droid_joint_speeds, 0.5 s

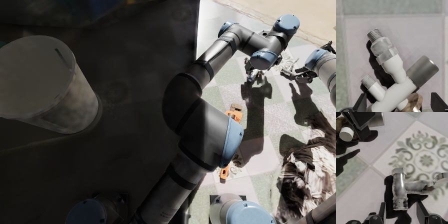R joints -122 -133 -84 -49 120 -83, 608 -604 26, 31 40 -86, 79 -61 0, 45. L joints -127 -155 -36 -72 87 -47, 629 -431 21, 5 -11 -99, 16 -98 12, 87. Camera 96 -10 828, 36 2 -93, 1 -100 -2

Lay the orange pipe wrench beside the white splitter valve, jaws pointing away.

[-0.01, 0.07, 0.01, -0.08, 0.00, -0.02, 0.50, 0.00, 0.06, 0.00, -0.06, 0.00, 0.00, 0.00]
